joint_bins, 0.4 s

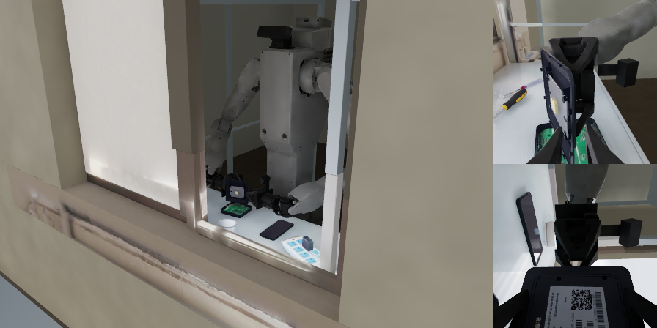R joints 0 -39 39 97 77 49 -24, 372 -5 110, 5 100 -1, 4 0 100, 78. L joints -8 31 -21 -96 25 -13 70, 372 52 111, -3 -100 0, -100 3 0, 19. Camera 1693 1200 888, -70 -62 -34, -66 75 0

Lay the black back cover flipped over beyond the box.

128 128 128 128 128 128 128 202 128 126 127 127 125 129 124 33
